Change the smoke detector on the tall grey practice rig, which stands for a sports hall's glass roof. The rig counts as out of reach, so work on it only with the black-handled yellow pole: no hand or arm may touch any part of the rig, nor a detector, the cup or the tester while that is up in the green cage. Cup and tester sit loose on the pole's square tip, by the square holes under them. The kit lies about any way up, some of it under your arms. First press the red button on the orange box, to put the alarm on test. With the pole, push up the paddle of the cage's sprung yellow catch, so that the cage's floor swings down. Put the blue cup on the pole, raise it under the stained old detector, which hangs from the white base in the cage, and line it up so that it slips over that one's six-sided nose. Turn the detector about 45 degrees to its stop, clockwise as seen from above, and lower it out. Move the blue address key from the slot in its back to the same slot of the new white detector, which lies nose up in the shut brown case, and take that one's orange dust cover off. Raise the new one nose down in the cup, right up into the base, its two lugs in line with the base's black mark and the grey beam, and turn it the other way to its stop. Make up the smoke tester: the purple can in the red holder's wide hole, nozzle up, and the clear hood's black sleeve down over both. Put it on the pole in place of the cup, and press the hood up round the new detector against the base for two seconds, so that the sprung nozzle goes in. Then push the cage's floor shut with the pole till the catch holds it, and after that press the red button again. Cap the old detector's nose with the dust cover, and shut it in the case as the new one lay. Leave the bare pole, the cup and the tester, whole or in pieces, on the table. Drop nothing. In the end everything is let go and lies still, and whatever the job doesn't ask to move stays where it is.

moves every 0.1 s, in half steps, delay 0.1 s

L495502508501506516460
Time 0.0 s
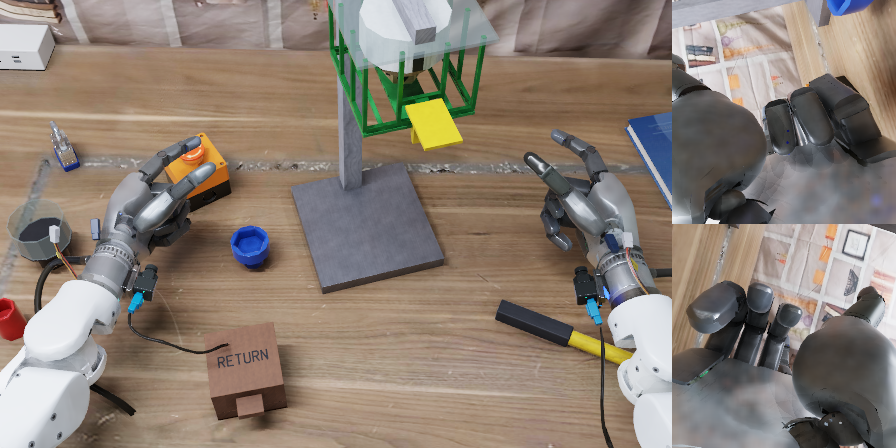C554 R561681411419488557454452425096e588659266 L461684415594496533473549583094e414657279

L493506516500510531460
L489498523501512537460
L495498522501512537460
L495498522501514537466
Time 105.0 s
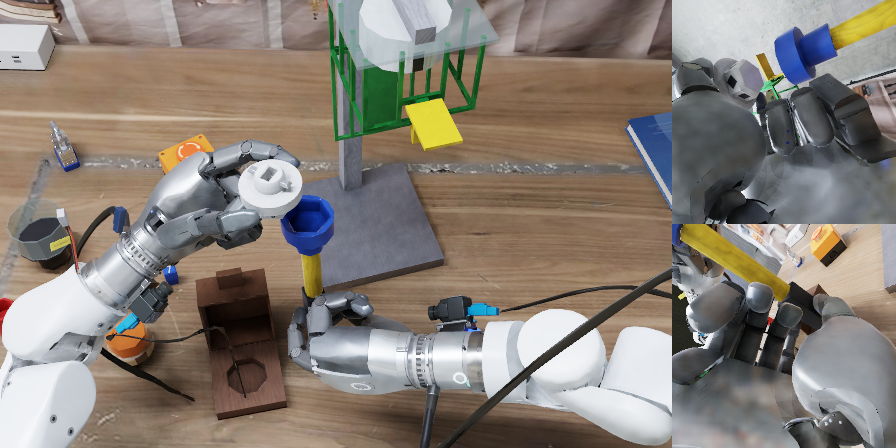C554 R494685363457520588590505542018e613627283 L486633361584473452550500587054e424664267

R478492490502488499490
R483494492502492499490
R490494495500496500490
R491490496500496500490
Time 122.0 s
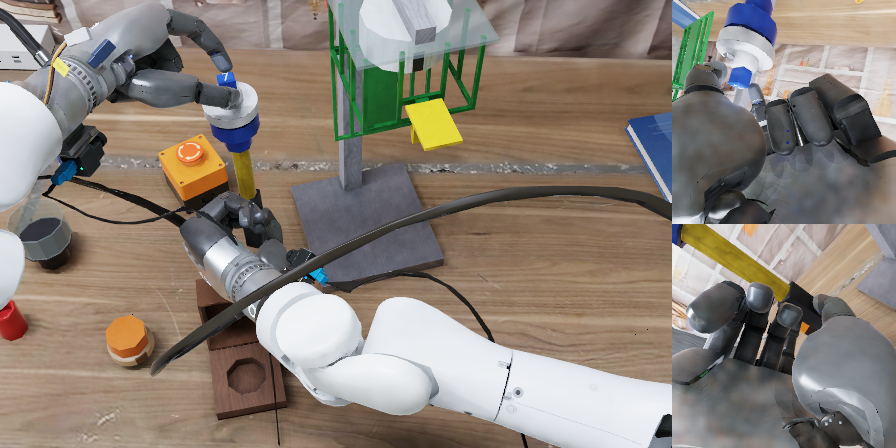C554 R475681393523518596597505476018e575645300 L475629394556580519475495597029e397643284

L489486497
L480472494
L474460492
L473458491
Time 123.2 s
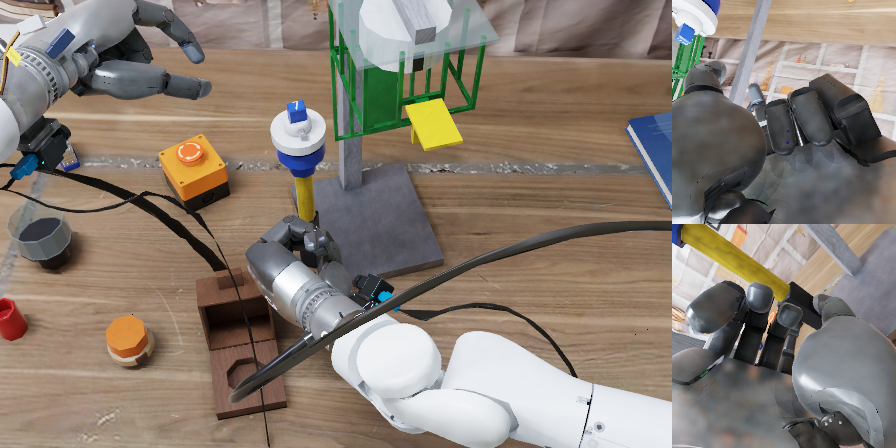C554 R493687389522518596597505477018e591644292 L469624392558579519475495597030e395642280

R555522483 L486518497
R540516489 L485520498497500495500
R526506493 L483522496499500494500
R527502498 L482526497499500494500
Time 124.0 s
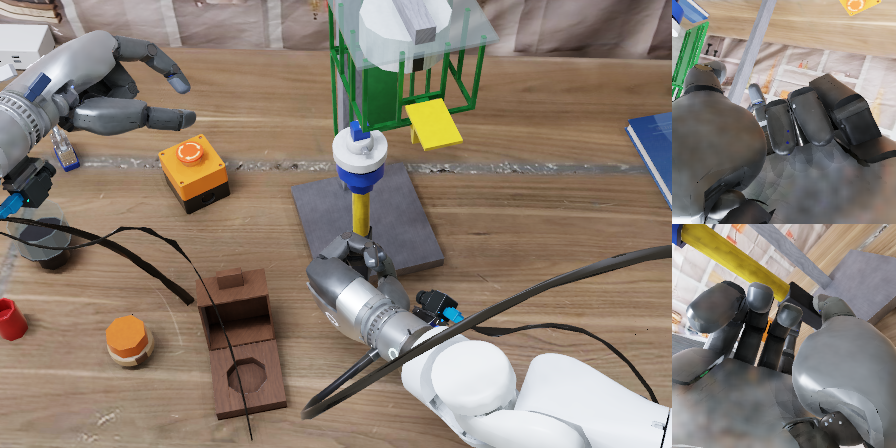C554 R508691387521518596597505478018e602640285 L464633390565574518476497597030e398649270

R529492508 L482526497499500494500
R528490511 L482526497499500494500
R527490509 L481526495499500494500
R524468509 L486516497
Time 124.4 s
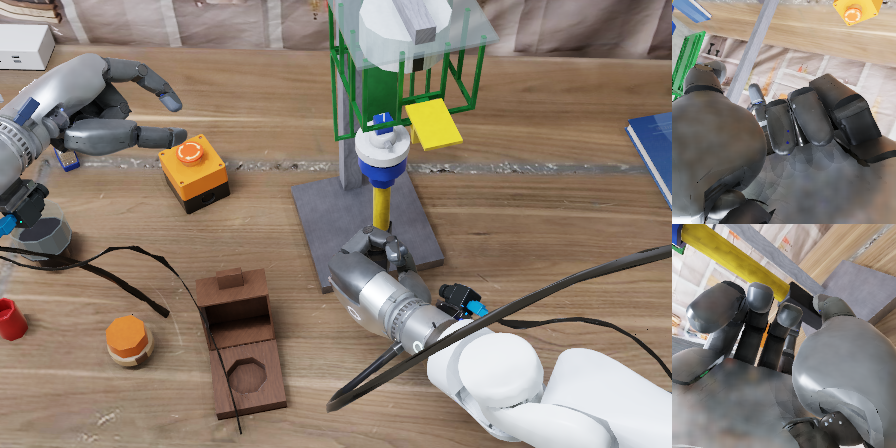C554 R514690388521518596597505478018e606637283 L461638390568571517477499597030e399651265

R521448508 L493506500
R510436508
R503442505
R498454501
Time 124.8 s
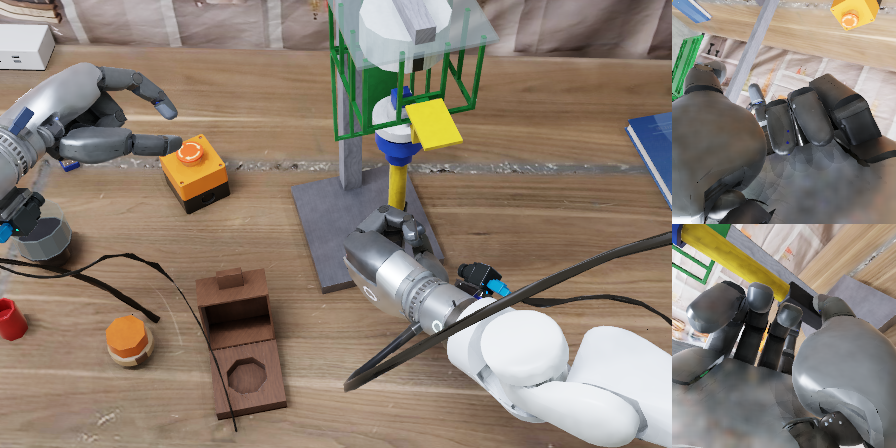C554 R517681389521518596597505478018e609633283 L460640389569571517476500597030e399651264

R498472501
R499478503
R501478502
R501476502
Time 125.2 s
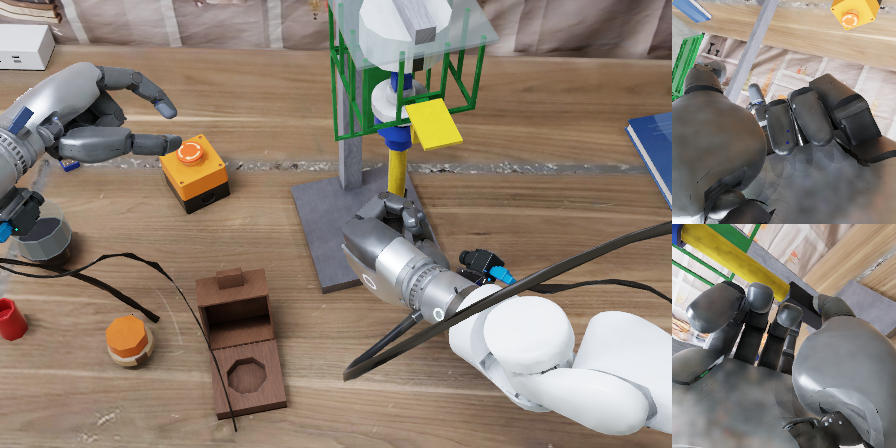C554 R517676389521518596597505478018e611630284 L460639389569571517476500597030e399651264

R499478503
R500482500
R500482500
R501482502
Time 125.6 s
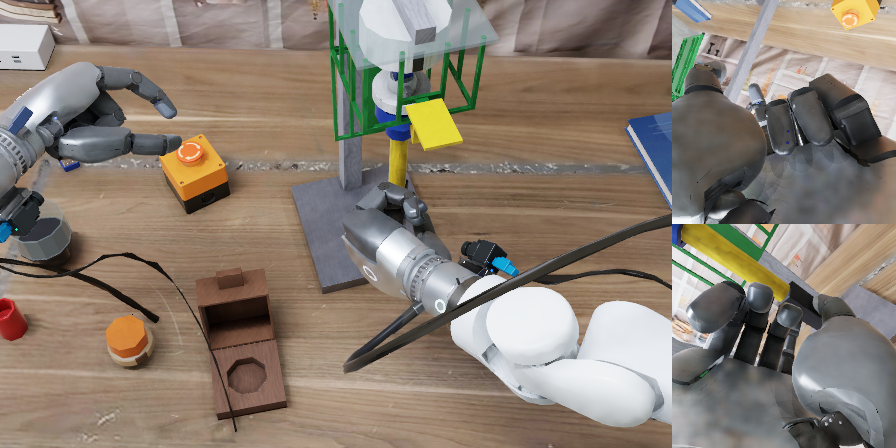C554 R517673389521518596597505478018e611629284 L460639389569571517476500597030e399651264

R499486503
R501490502
R500496500
hold
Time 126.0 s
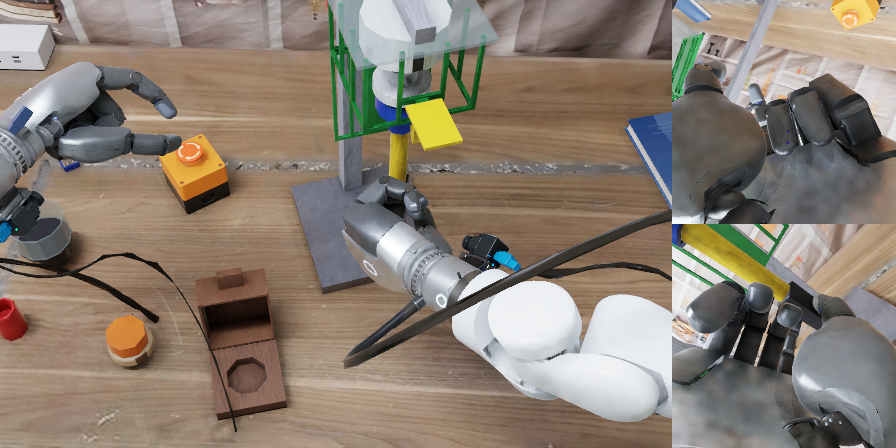C554 R517671389521518596597505478018e612628284 L460639389569571517476500597030e399651264

hold
R498486501
R499474503498500501490
R498464504
R500462504
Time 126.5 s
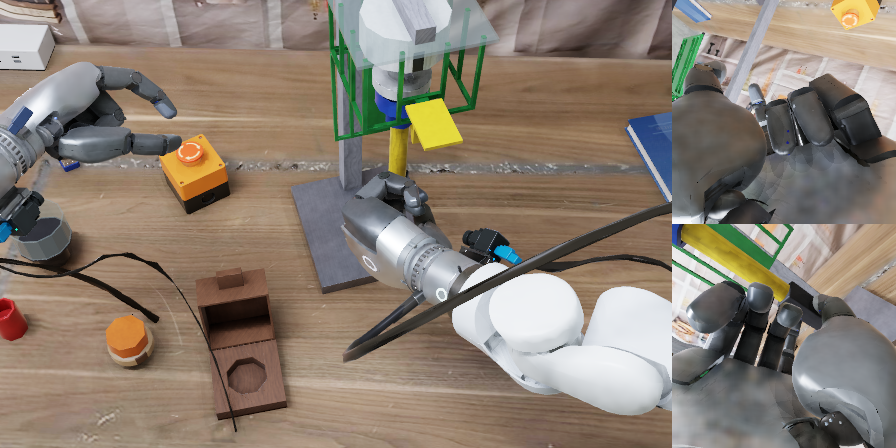C554 R517668389521519596597505478018e612627285 L460639389569571517476500597030e399651264

R501470502
R501476502
R500480500
R500480500
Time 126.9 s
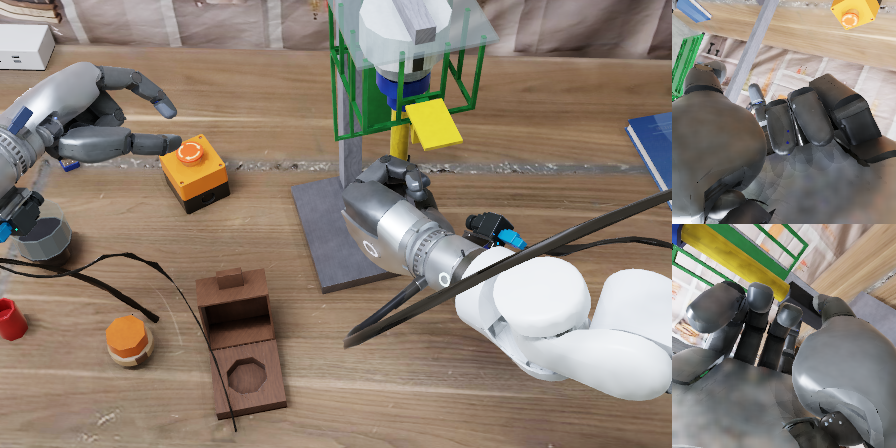C554 R517663389521519596597505478018e613625286 L460639389569571517476500597030e399651264

R501486502
R501494502
hold
hold
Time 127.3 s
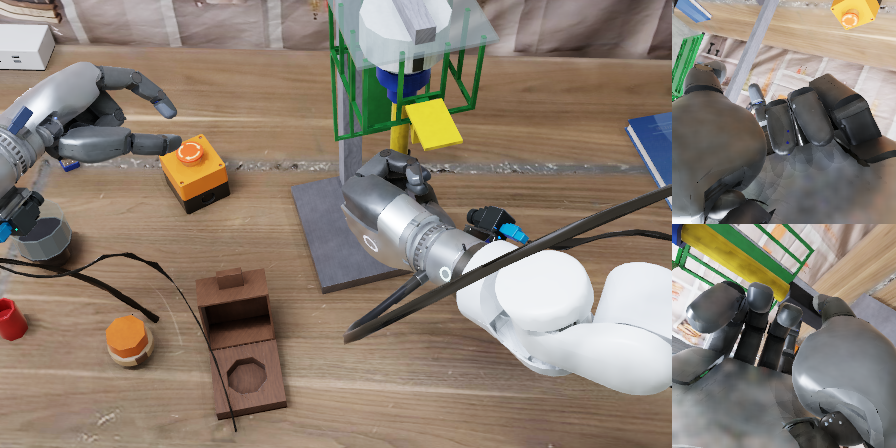C554 R517661389521519596597505478018e613624286 L460639389569571517476500597030e399651264

R498500501500488500490
R498500501500476500490
R509500506502472499490
R509500506502472499490
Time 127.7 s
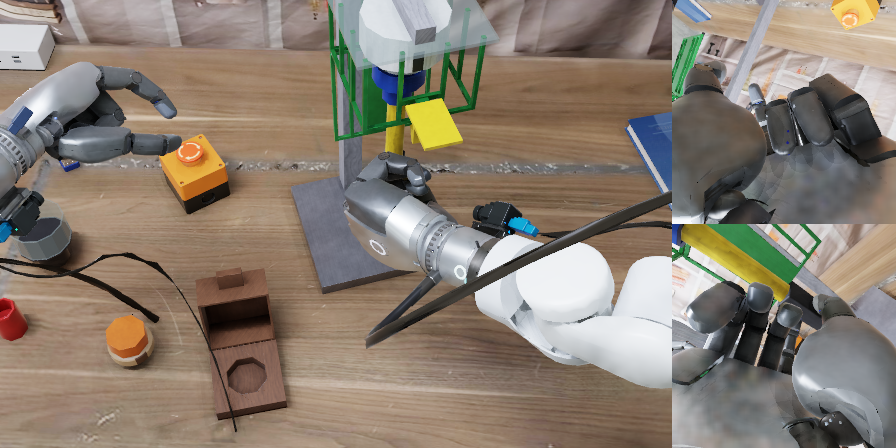C554 R516661389509519598599506490018e615621284 L460639389569571517476500597030e399651264

R509500506502474499490
R508500505500474500490
R506500506500472500490
R507500507500472500490
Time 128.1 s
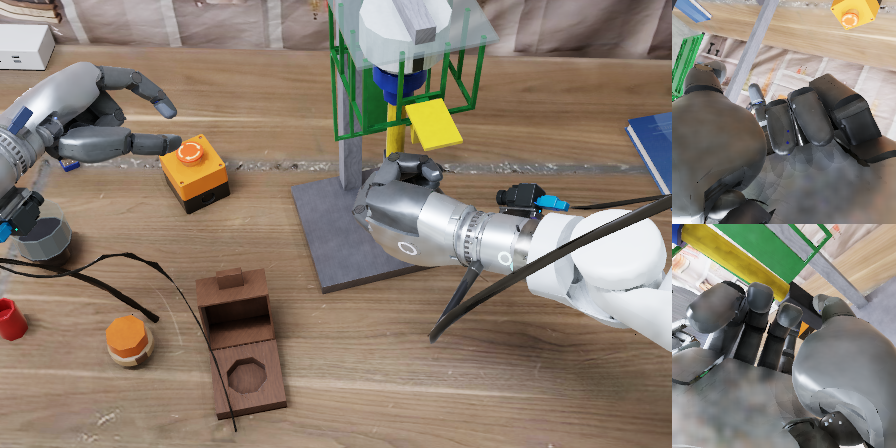C554 R516661389488519597599505511018e618617282 L460639389569571517476500597030e399651264

R506500506500472500490
R506500506500472500490
R504500507500474500490
R502500508500474500490
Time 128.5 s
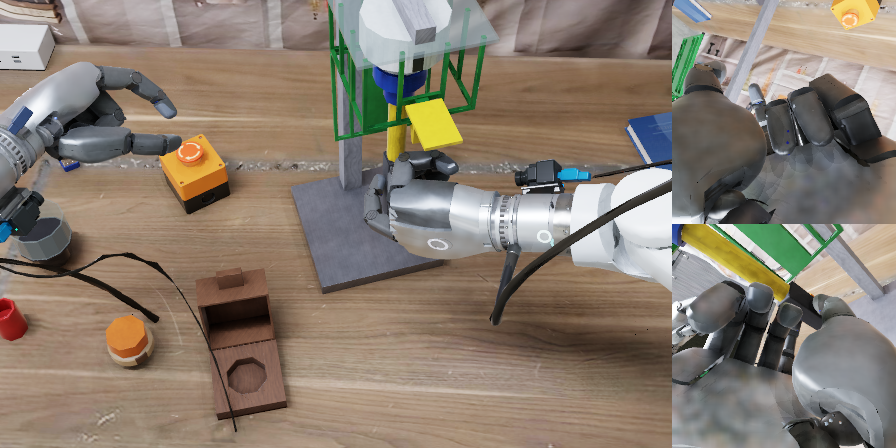C554 R517661389467519593594505532018e618616284 L460639389569571517476500597030e399651264

R502500508500472500490
R502500508501472502490
R502500508501472502490
R502500508500472500490
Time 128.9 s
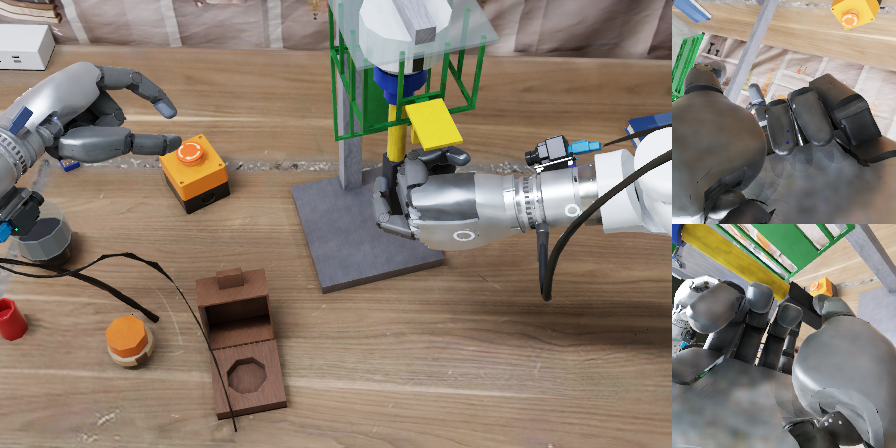C554 R517661389448519583585505552018e614617290 L460639389569571517476500597030e399651264

R501500509500474500490
R499500510501474502490
R500508507500484500490
R509518506500492496490e488456533
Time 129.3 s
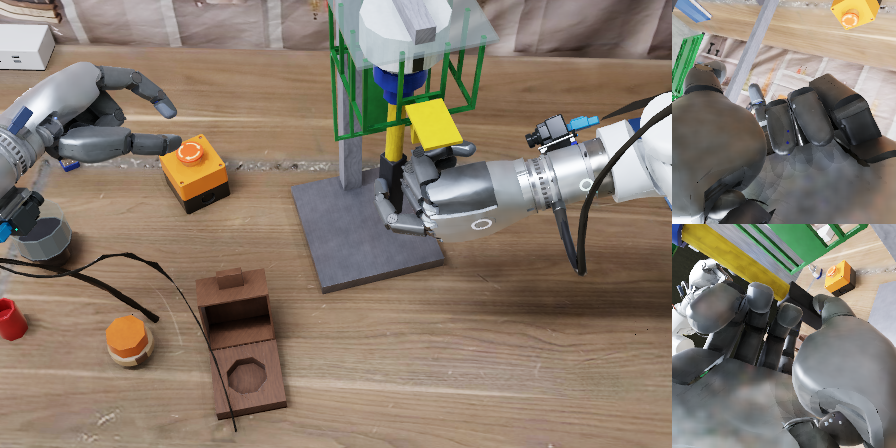C554 R516661390434518573575507566018e609615298 L460639389569571517476500597030e399651264

R507516503
R501520497
R499518498
R499518498
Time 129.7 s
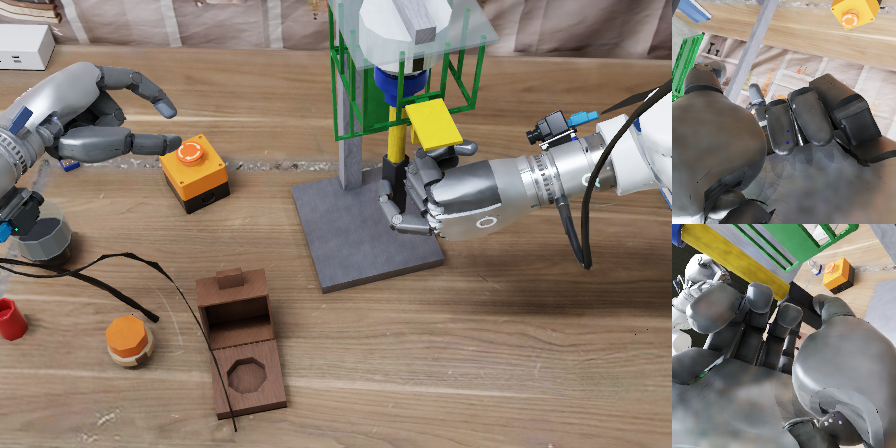C554 R517663391432518571573506568018e607610303 L460639389569571517476500597030e399651264

R501522497
R500522496
R500522496
R501516497e497494507
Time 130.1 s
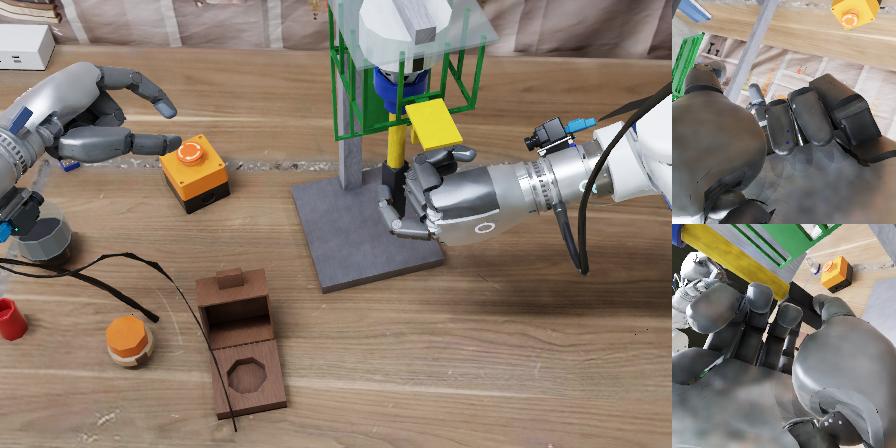C554 R517665391433518571573506568018e606611303 L460639389569571517476500597030e399651264

R501510497e499490506
R502506499
R501504497
hold
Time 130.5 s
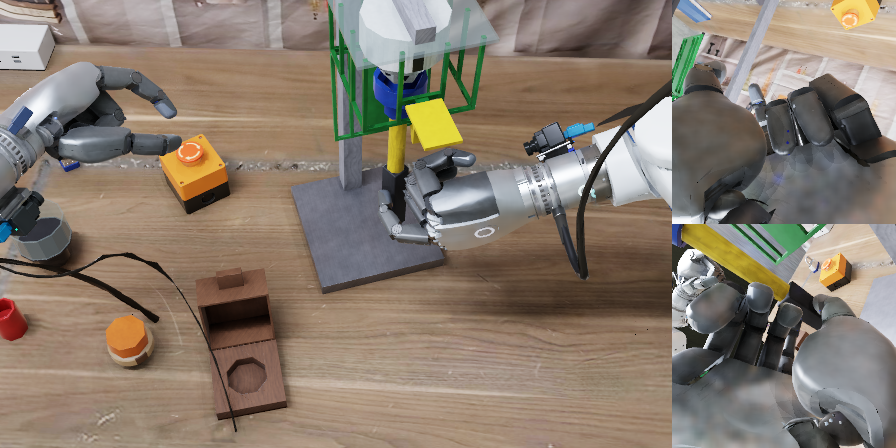C554 R517667391432519571573506568018e606610303 L460639389569571517476500597030e399651264

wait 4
R501502502503514501490
R503502501503526501490
R503504489500528500490
R497502488500528500490
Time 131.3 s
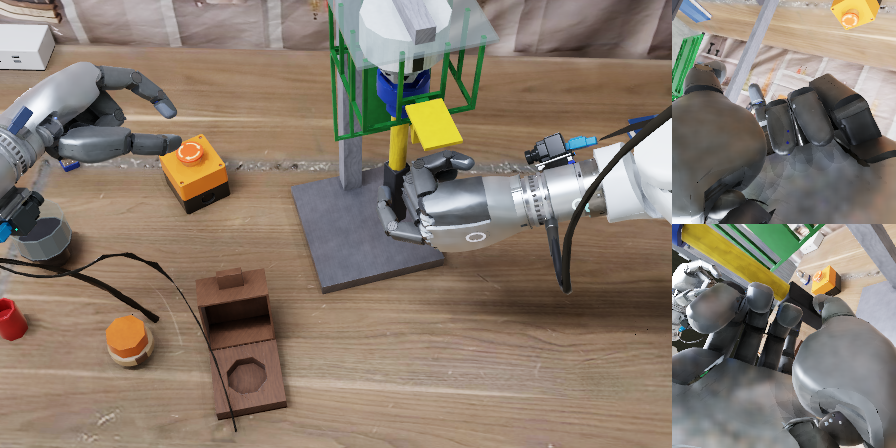C554 R518667392443517580582505558018e610609299 L460639389569571517476500597030e399651264

R495500489500528500490
R495500489500528500490
R495500489500528500490
R494500487500528500490
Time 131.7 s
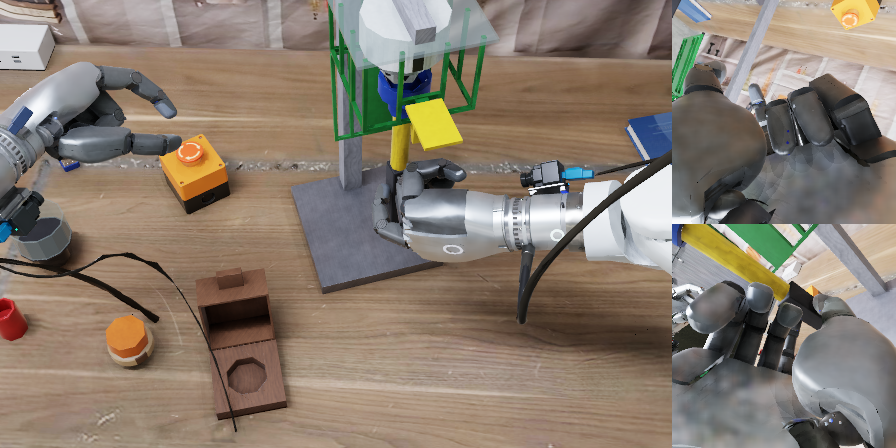C554 R518667392462517591593505537018e616607293 L460639389569571517476500597030e399651264

R494502487500528500490
R494504487500528500490
R493504488498528501490
R491502489498528501490
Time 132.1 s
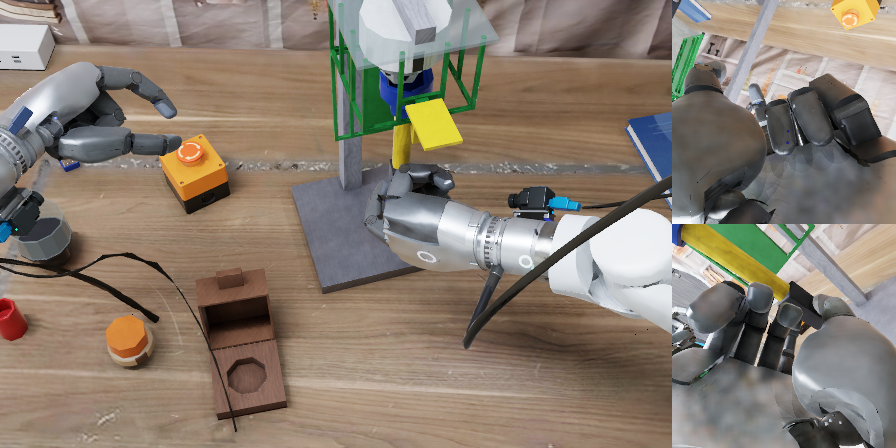C554 R518667391484516597599505516018e618607289 L460639389569571517476500597030e399651264

R491502489499528498490
R488502488500526500490
R486502490498526501490
R489502490498528501490
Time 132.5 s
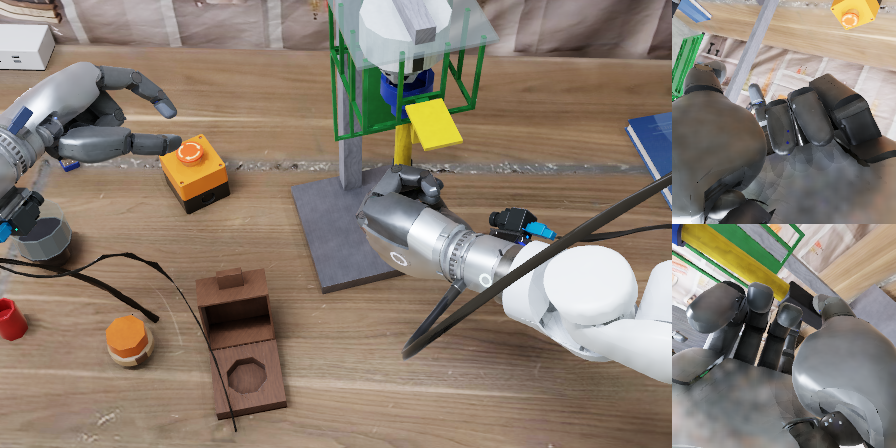C554 R519667391506517598600505493018e617609290 L460639389569571517476500597030e399651264

R486498492500528500490
R486498492500526500490
R486496492500528500490
R488492496501532502490
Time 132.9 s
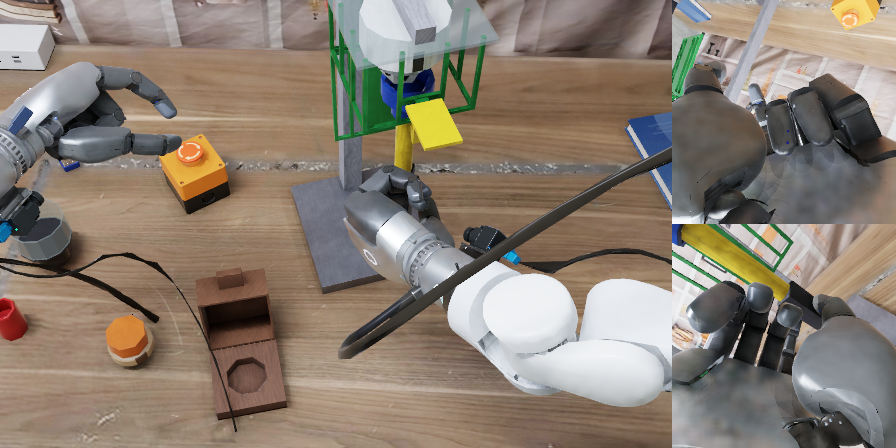C554 R519668390528517594595505470018e612613296 L460639389569571517476500597030e399651264

R483482496501518502490
R485476498
R496470500
R499466503
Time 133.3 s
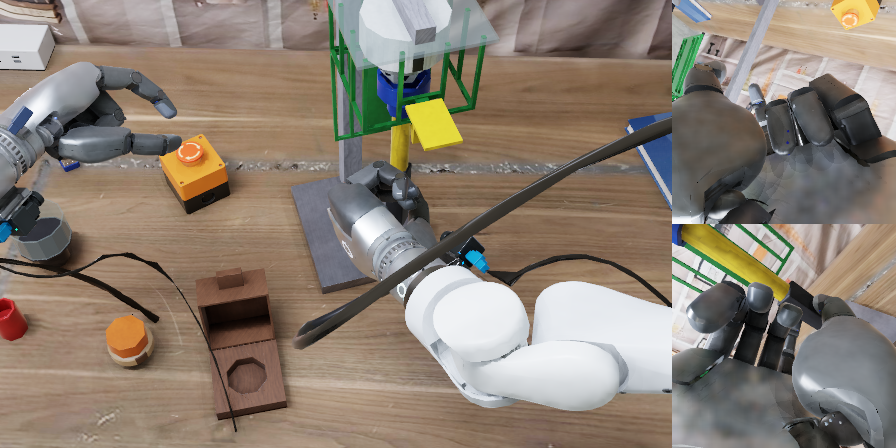C554 R517665389539518590591505460018e607615300 L460639389569571517476500597030e399651264

R499478503502490499490
R500488504502480499490
R508496505502478499490
R508498502502480499490e529490468
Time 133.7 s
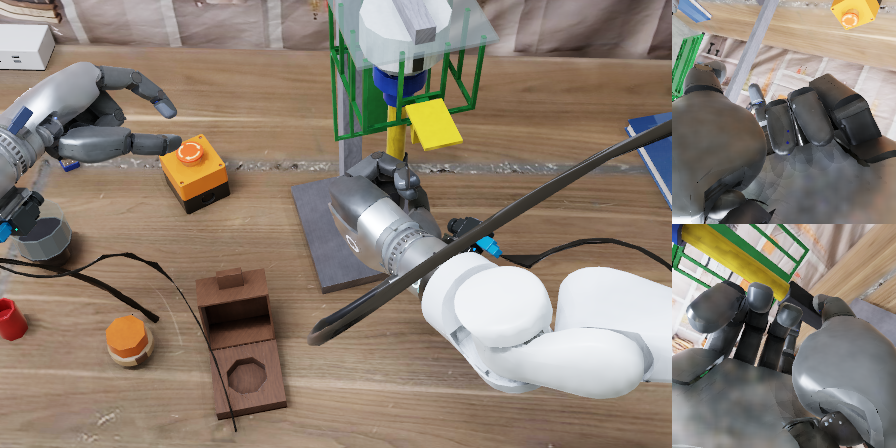C554 R516662389531518593594505467018e610612298 L460639389569571517476500597030e399651264

R507498503502480499490
R508498505502480499490
R508506505502488499490
R505512504
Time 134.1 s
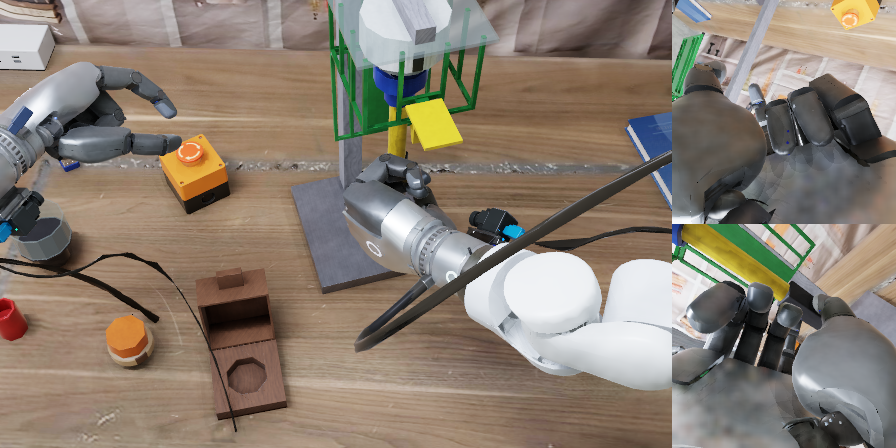C554 R517662390516517597598505483018e615610292 L460639389569571517476500597030e399651264

R500518500
R501524497
R500526496
R500532493
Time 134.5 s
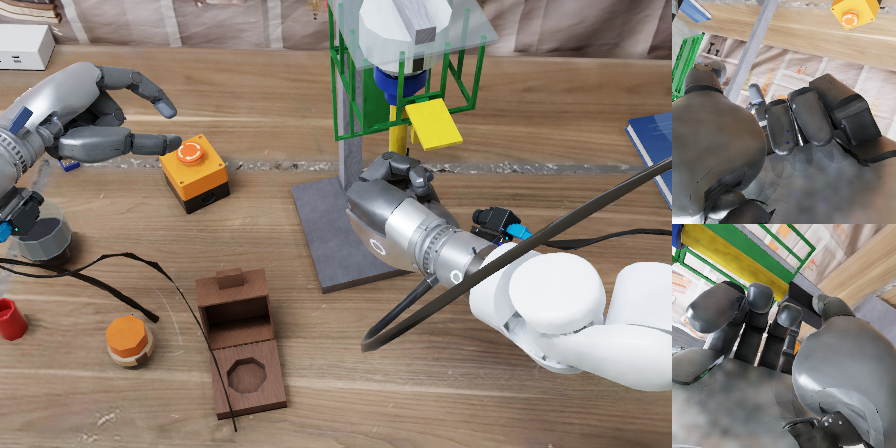C554 R517662391515515598598506484018e615610292 L460639389569571517476500597030e399651264

R501536490
R499534491
R499512498
hold
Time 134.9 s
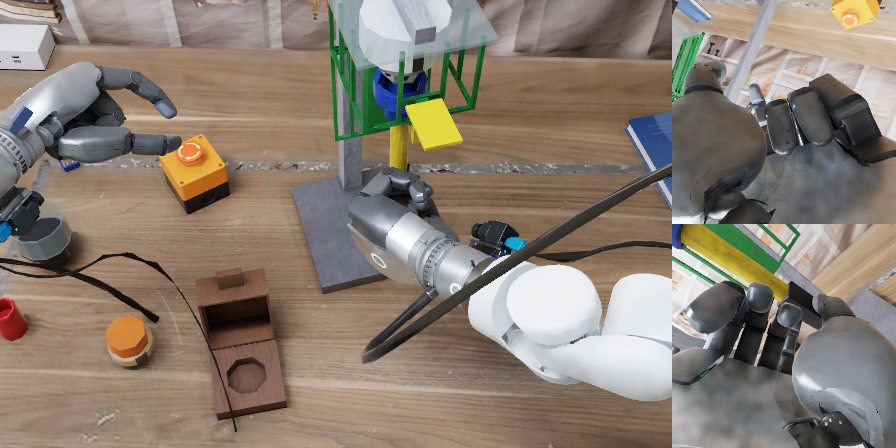C554 R518667390515517597598505483018e615612292 L460639389569571517476500597030e399651264

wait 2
R497516499
R497534499
R499548498
R501552497
